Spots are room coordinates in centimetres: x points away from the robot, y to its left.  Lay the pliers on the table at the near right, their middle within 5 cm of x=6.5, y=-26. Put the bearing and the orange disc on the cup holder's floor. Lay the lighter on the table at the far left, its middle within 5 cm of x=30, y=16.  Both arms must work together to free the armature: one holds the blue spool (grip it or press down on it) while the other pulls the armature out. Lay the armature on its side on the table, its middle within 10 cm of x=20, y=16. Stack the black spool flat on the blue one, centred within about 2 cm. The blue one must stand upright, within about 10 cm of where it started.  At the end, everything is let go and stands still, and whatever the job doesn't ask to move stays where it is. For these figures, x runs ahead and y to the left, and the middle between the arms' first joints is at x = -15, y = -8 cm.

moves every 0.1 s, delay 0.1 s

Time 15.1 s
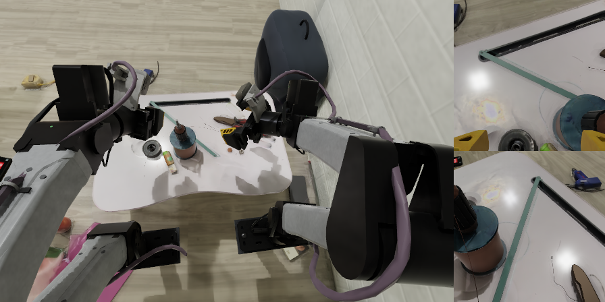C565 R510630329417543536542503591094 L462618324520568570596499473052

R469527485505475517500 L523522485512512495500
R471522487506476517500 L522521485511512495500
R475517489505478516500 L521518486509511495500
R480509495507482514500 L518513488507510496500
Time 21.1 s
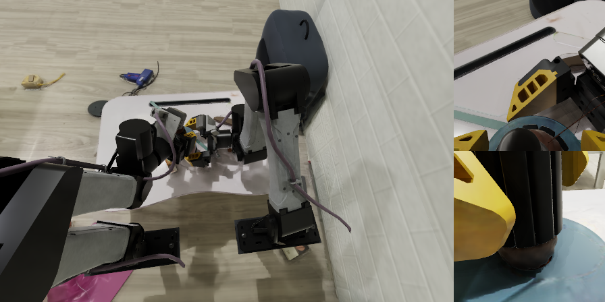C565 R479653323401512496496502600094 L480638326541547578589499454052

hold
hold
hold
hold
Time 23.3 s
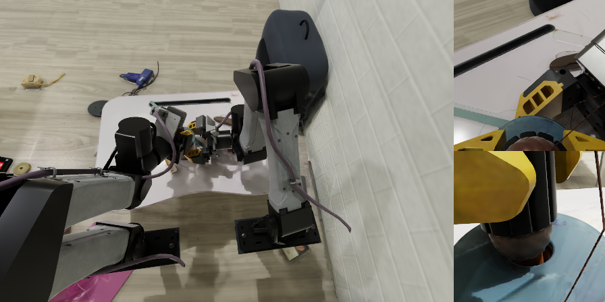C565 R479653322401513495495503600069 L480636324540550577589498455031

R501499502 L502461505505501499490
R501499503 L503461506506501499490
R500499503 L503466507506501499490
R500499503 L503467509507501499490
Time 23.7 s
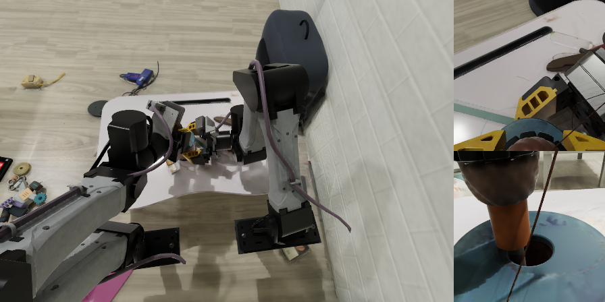C565 R479653322401512494495503600069 L480630323540552576589497455031

R500499503 L502472510507501499490
R500499503 L502477509507501499490
R500499502 L503480508506501499490
R500499502 L503481507506501499490
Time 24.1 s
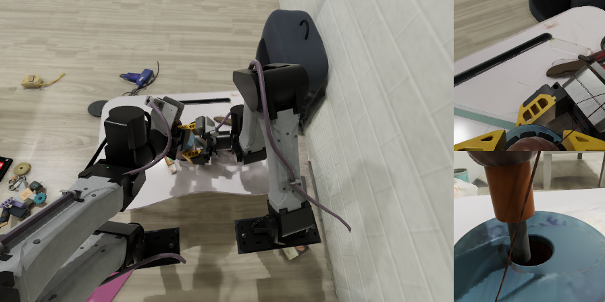C565 R479653322401512494495503600069 L480628324540551576589498455031

R500499502 L502481508506501499490
R500499502 L502481508506501499490
R500499501 L502483507505501499490
L502489504503501499490
L502495501
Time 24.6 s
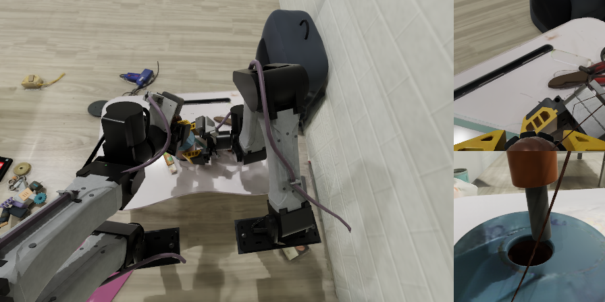C565 R479653322401513495495503600069 L480623326540547578589499455031

L502499499
hold
hold
hold
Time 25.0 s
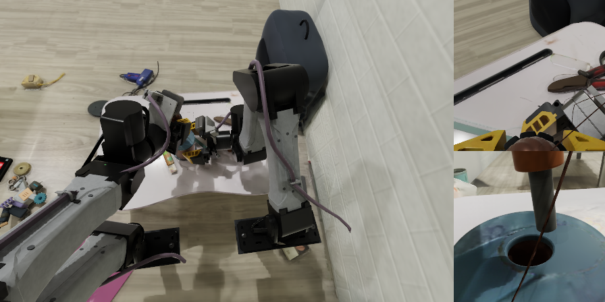C565 R479653322401513495495503600069 L480623326541547578589499454031

hold
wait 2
R500499500500500500526 L492502502496496501490
R500499500500499500526 L483504503492493503490
R500499500500499500521 L473503506488489504490
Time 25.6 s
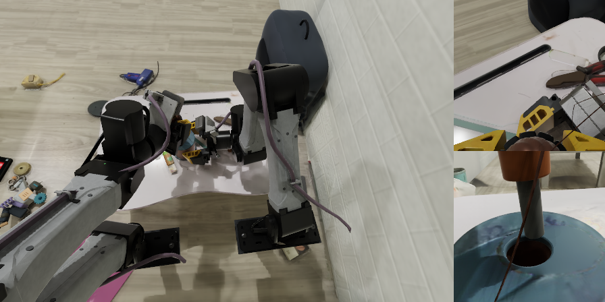C565 R479652323401513497497501600093 L480625325540552575589497455031

R500501497 L464500510487485505490
R501503496 L461498513486484506490
R501502497 L459501513485483506490
R510496498 L459504511484483507490
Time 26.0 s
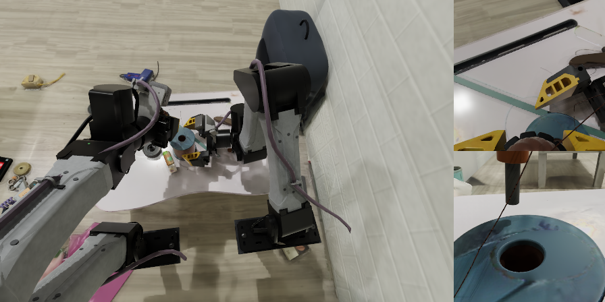C565 R479652323401514497497501600093 L469624327527567569595493469031

R519489500 L458506509483483507490
R530485504503499499500 L458506509483483507490
R536484503508499497500 L457506509483483507490
R533486510518498492500 L457507508482483507490
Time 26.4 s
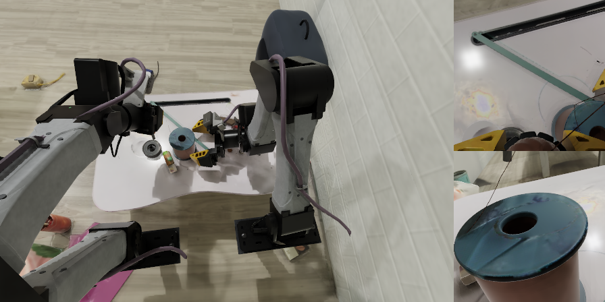C565 R489653322402520495500525597093 L458625329513581557599494485031

R528488518527497487500 L457508507481483507490
R522494522528496482500 L457508506481482507490
R520501521522498477500 L457508506482482507490
R519506519515499474500 L457509505481482507490
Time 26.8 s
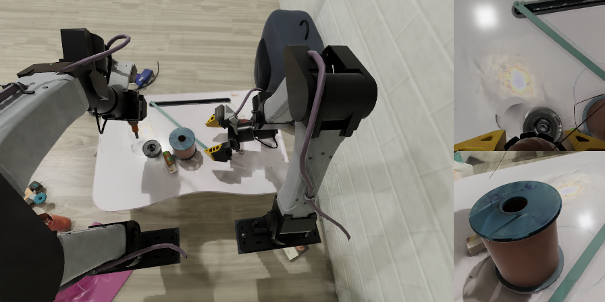C565 R497648326406535498502509600093 L447625332503592540600497500031

R519507518508501473500 L458512503480481507490
R520507519505502472500 L460516502480481507490
R521507519503504472500 L462518500479481506490
R522507519502504472500 L466522498479482505490
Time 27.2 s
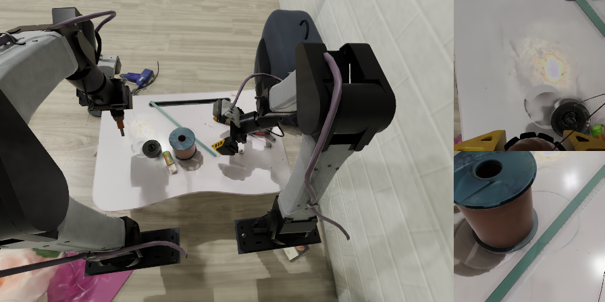C565 R503649331419558502504503600093 L437627334495598520599502516031

R522506518500505472500 L468525497479482504490
R522505518499505472500 L473529496478482503490
R521504518499505472500 L475532494477482502490
R520504518498505472500 L480536493477482501490
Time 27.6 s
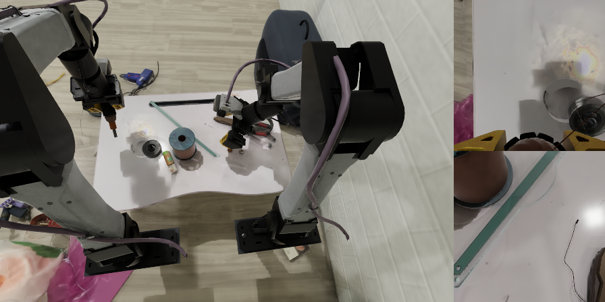C565 R509650336438578504509502600093 L430633336494600498595506529031

R521503518498506471500 L483539492477482500490
R521503518498506471500 L487542490477482499490
R522504517498506471500 L489543489477482499490
R523505516497506472500 L491543488477483498490
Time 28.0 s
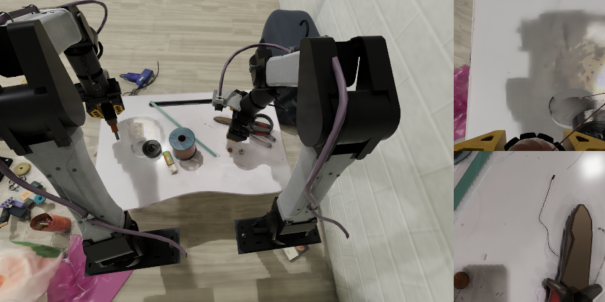C565 R515649341462592504513501599093 L427644337500597476590510542031

R521508514496506474500 L492540488479484497490
R517511510496505479500 L494532488483487498490
R514512507496505482500 L496527487486490499490
R512510506496504485500 L498523487489492499490
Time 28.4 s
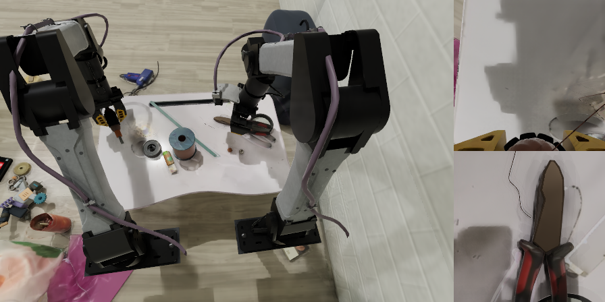C565 R521649344482598503517500599093 L425653337506593463585515550031

R509509506497503487500 L499522487490494499490
R507509505498503489500 L499521484489495499490
R505508503497502491500 L499520483489495499490
R503508501497502493500 L499516483490496500490
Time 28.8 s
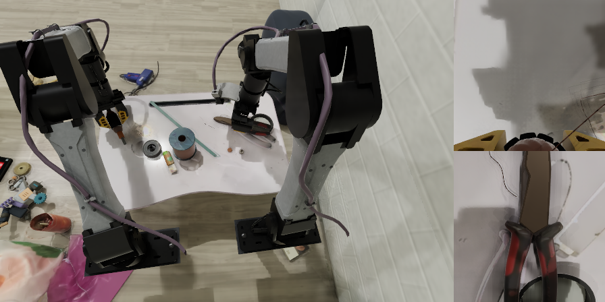C565 R523649346492600502519499598093 L425658338508591460584515553031

R502509502497502494500 L498515484491497500490
R502509502497502493500 L498516484492497500490
R502509502497502493500 L498518484492497500490
R501508501498501494500 L499518483492497500490
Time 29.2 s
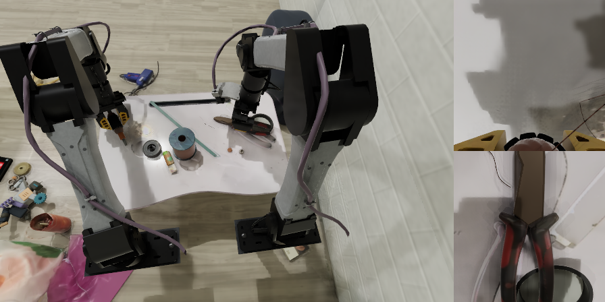C565 R525649347496600502520499598093 L425659338509591460583515553031

R500508501498501495500 L499516482491498500490
R500508500498501496500 L500514482491498500490
R499508500498501497500 L500514481491498500490
R498508499497500497500 L500513482491498500490
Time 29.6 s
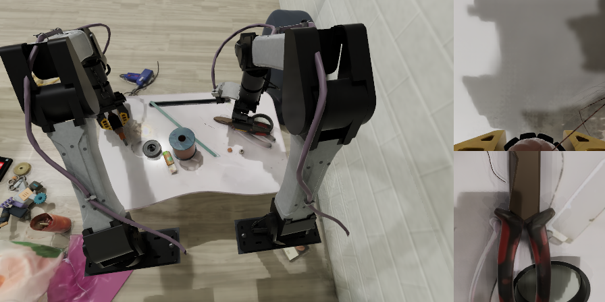C565 R525650347499600502521499598093 L424660338509591460583515554031

R498507499498500498500 L500513482491498500490
R499504500 L500511483492498499490
L500506486494499499490
L499503489496499500490
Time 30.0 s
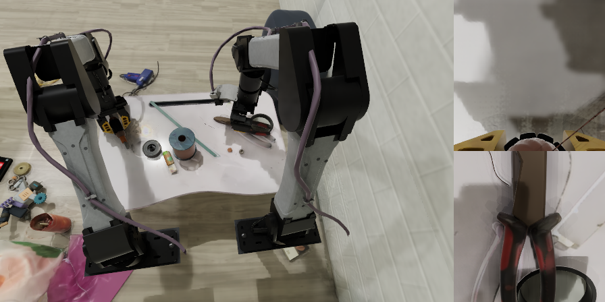C565 R524651346500600500521500598093 L425663336510589456582517555031

L500502493497500500490
L500501495
L500500497
L499500498
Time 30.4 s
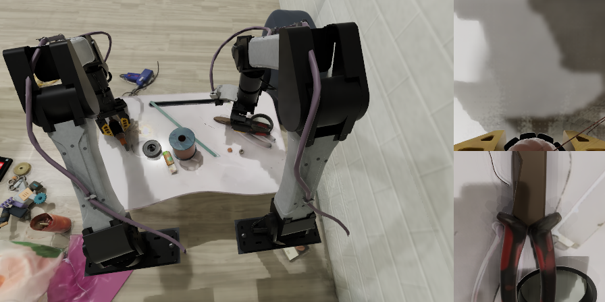C565 R525651346500600499521500598093 L425663334511589455582518555031

hold
hold
hold
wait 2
R501507499499500500473 L500501500500500500521
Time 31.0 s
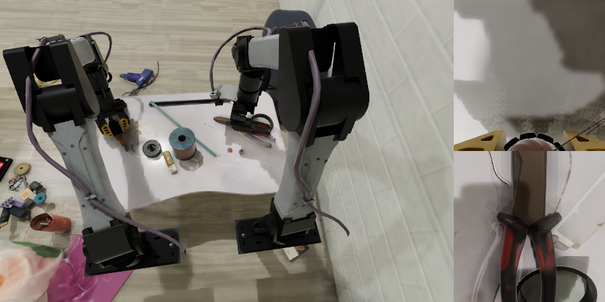C565 R525651346500600499521500598093 L425663334510588454582518555031

R502513498499500500473 L500501500500500500521
R503522497500500500487 L500501500500500500518
R504527494 L501502502
R505529489 L502502502
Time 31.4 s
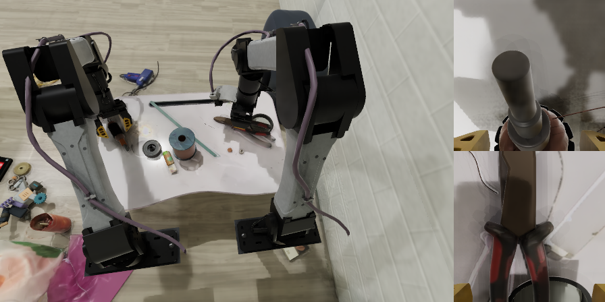C565 R524656348500600502521498598067 L424663333510588453582520554051

R505527489496500499500 L502501502
R505520491 L501487504
R504515493 L500472507
R504511493 L499467511
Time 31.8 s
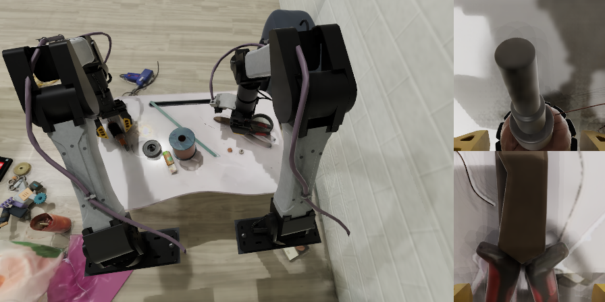C565 R524662347500600500521500598067 L425660331511586449582521553051

R504508493 L497460515506500501500
R504506492 L498455511506500501500
R504505493 L499456510506500501500
R504505493 L503456511511494503500
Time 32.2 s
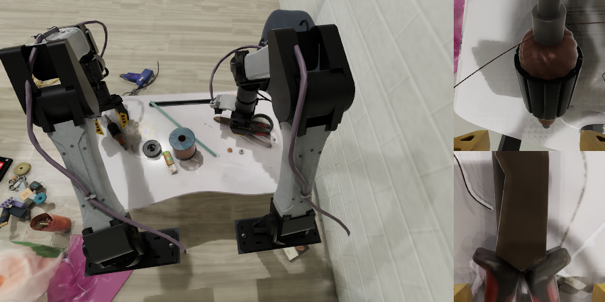C565 R524663347500600500521500598067 L425652331512584447582521553051

R503504494 L507456509513488505500
R502502497 L514467503513481505500
R501501498 L518482500513477505500
L521492497511475504500
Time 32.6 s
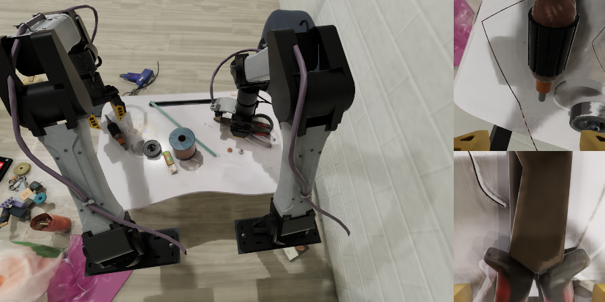C565 R525664345500600499521501598067 L427646332513590458574520565051

L522495496510474504500
L523493497510473505500
L522491499510473505500
L522490499510473505500
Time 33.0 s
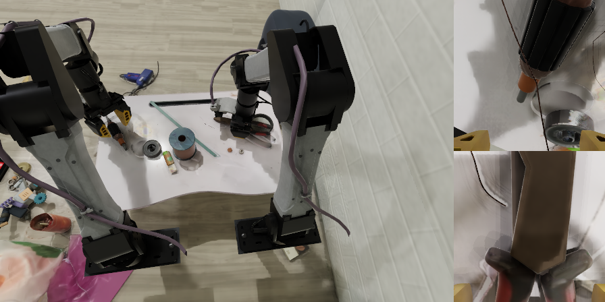C565 R525664345501600498521501598067 L432649328517594469553518583051

L523490500510473506500
L525491500509474506500
L524491499509474506500
L523491499509473507500
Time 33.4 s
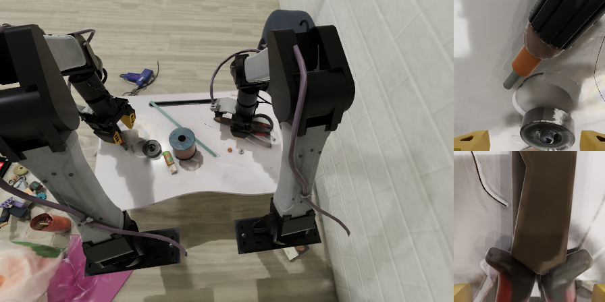C565 R525664345501600498521501598067 L438651326516597480530514594051

L523491498508473507500
L523491499507473507500
L522493499507473508500
L520493499506474508500
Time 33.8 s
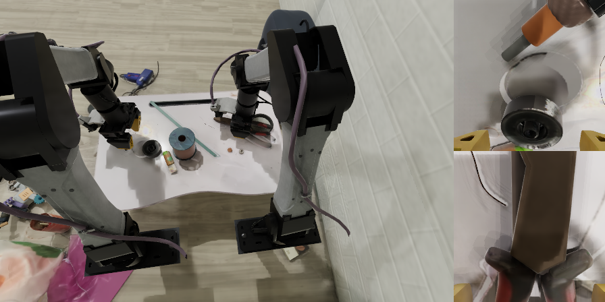C565 R525664345501600498521501598067 L444652324513599490505510599051

L516492498506476508500
L511492500505480507500
L509492501505483507500
L508492502505485507500
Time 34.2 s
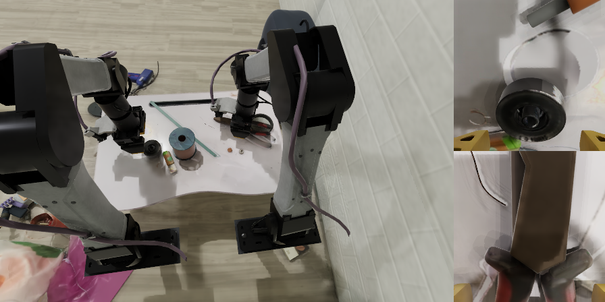C565 R525664345501600498521501598067 L449652322508599493484508598051

L508492502505487507500
L505491503505489505500
L505491504505491505500
L505492504505492505500
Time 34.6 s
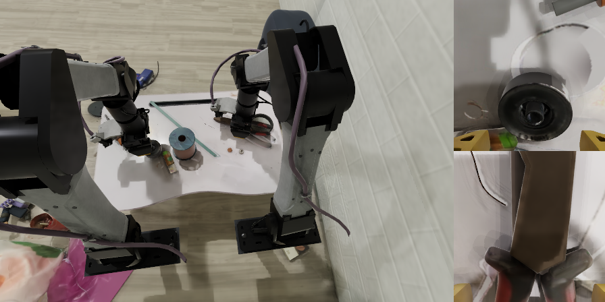C565 R525664345501600498521501598067 L451653320504600494472507596051

L505492504505494504500
L502491505505496503500
L501490505505498502500
L501490506505500502500
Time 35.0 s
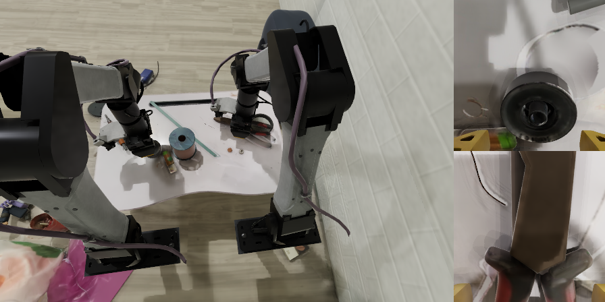C565 R525664345501600498521501598067 L452654320502600495467506594051

L501490506505500502500
L502490506505501502500
L502492505504501501500
L501496503
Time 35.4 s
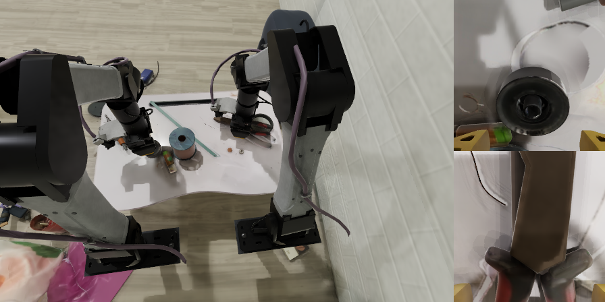C565 R525664345501600498521501598067 L452651321501600499467501594051

hold
hold
hold
R500499501500500500460 L500500500500500500527
R500499501500500500460 L500500500500500500527
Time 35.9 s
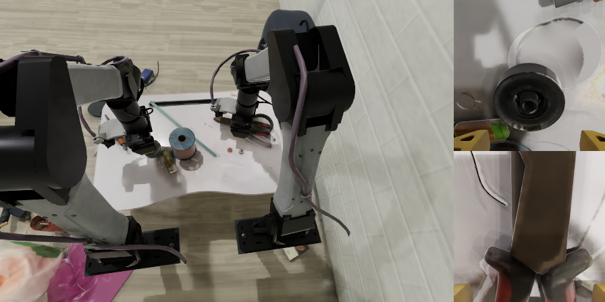C565 R525664345501600499521501598045 L452651322501600499467501594065

R500499500500500500460 L503510499500500500513
R500499500500500500460 L505518498
R499499500500500500460 L504518495
R499499500500500500460 L503520493496499500500
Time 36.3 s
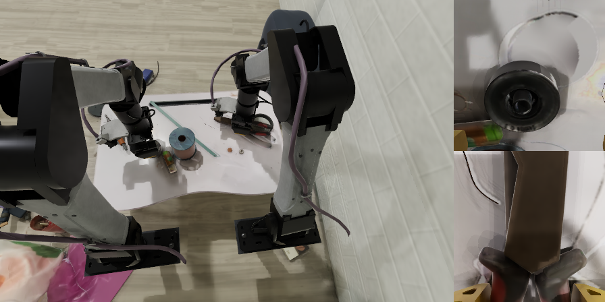C565 R525664346501600500521500598044 L453653322501600503468498595077

L502522494496499500500
L502522494496500500500
L501520492495500500500
L501518493496499500500
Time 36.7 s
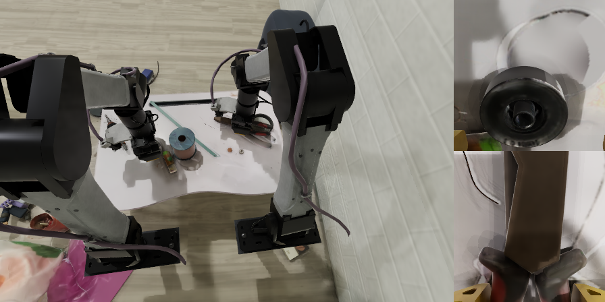C565 R525664346501600500521500598044 L454658322500600502468498595077

L501514494496499500500
L501514494496499500500
L500515494496500500500
L500517494496500499500
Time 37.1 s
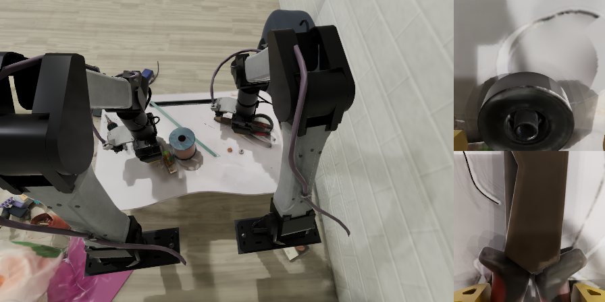C565 R525664346501600500521500598044 L454660322500600503467498595077

L500515493496500499500
L500512494496500499500
L500509494497500499500
L500509495497500499500
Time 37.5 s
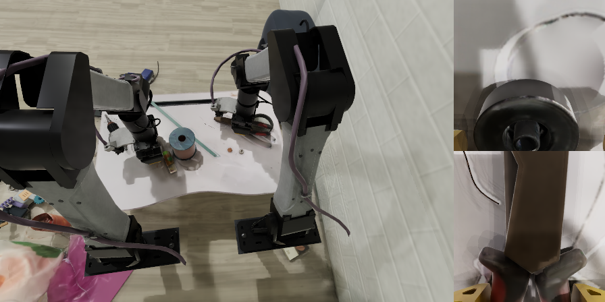C565 R525664346501600499521500598044 L454662322500600502467498595077

L500508494497500499500
L500508495497500499500
L500506496497500499500
L500504497
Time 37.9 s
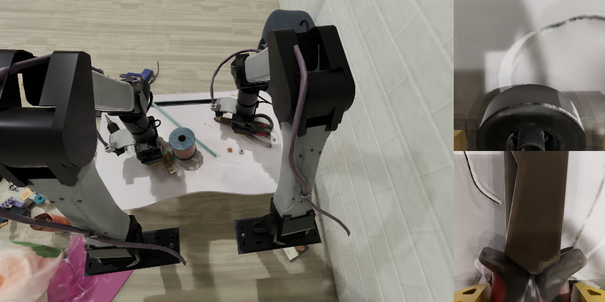C565 R525664346501600499521500598044 L454664321500600500467500595077

hold
hold
hold
R500485502 L501500500500500500460
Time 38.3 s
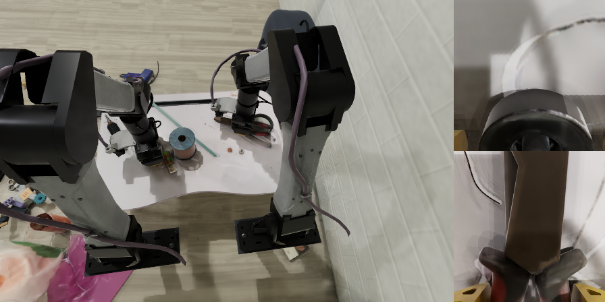C565 R525664345501600499521500598044 L454664321501600499467501595077

R500470504 L501500500500500500460
R498466509 L500500500500500500460
R499466507508494502490 L500500500500500500460
R502469495509489503490 L500500500500500500460
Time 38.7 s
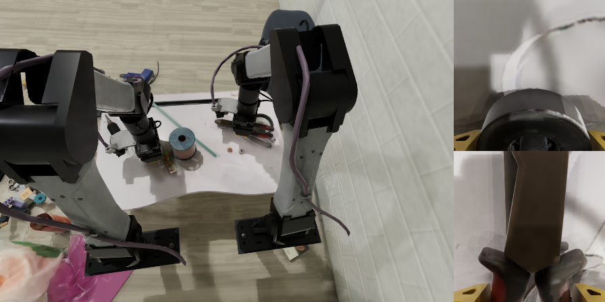C565 R526659343502600494520505598044 L454664321501600499467501595056

R506481475506484502490 L500499500500500500460
R508495464503481501490
R508504462502479501490
R508505463502479501490
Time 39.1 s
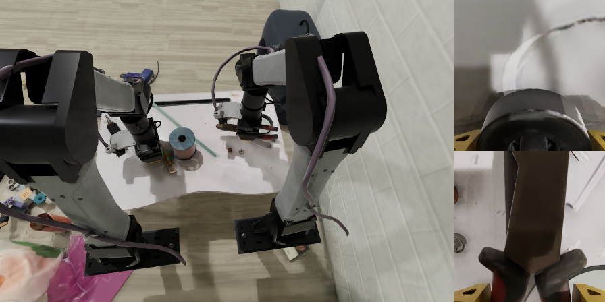C565 R528656331502600497504503600044 L454664321501600499467501595056

R508502465502478501490
R508501467503478501490
R508501469503479501490
R507502472502481501490
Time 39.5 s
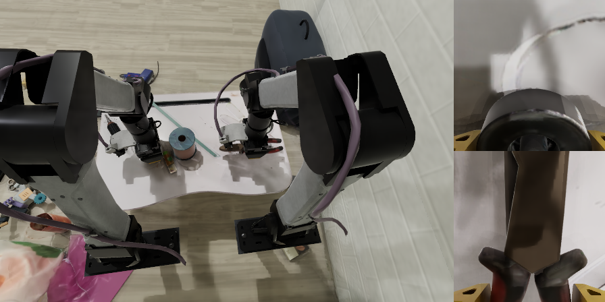C565 R531657318502600497484503599044 L454664321501600499467501595056

R506502478502484501490
R505506486503488501490
R503509491503491501490
R503510493502493501490
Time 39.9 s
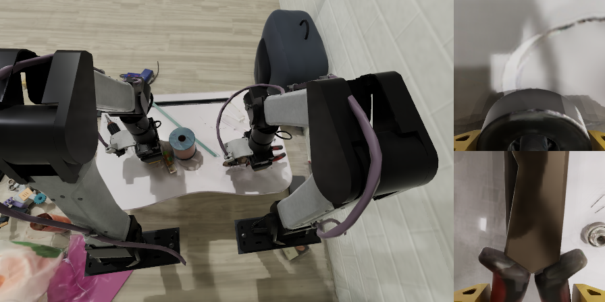C565 R533659312501600498471502596044 L454664321501600499467501595056

R502508493501494501490
R502506495501496501490
R501506498501497501490
R500507500
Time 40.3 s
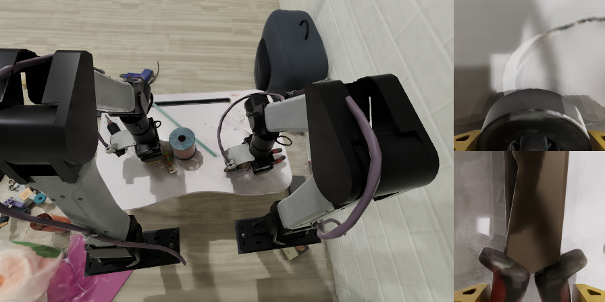C565 R533661310501600498467502594044 L454664321501600499467501595056

R500509500
R500512498
R501511495
R501509494
